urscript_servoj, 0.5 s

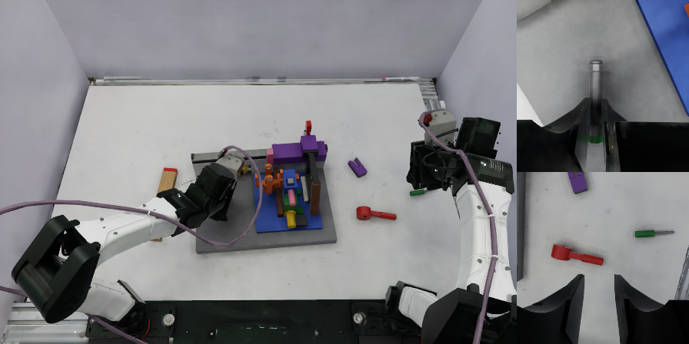R joints -17 66 64 -52 -18 -22, 274 -351 205, 64 12 -76, 18 -98 -1, 30. L joints -43 82 44 -13 -13 -13, 270 101 71, 61 -25 -75, -40 -92 -2, 12. Camera -168 9 954, 52 0 -86, -1 -100 0
servoj([-0.2924, 1.1459, 1.1191, -0.8996, -0.3088, -0.3796]) # right
rq_move(170) # right
servoj([-0.7516, 1.4252, 0.7611, -0.2210, -0.2303, -0.2337]) # left
rq_move(220) # left

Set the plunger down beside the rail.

servoj([-0.7589, 1.4564, 0.7218, -0.1169, -0.2272, -0.2319]) # left
rq_move(255) # left
